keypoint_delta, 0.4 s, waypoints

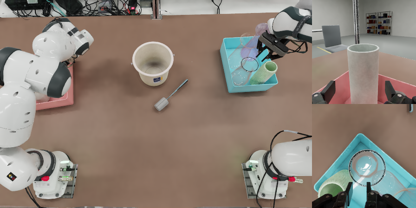R 497 825 555, -13 99 -4, -69 -6 72, 26. L -635 906 486, -74 19 -65, -66 1 75, 86. Camera 1057, -2 94 35, 100 2 0

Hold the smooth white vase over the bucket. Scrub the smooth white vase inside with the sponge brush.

R426515510459489474467488468 L473502479500504503498504501
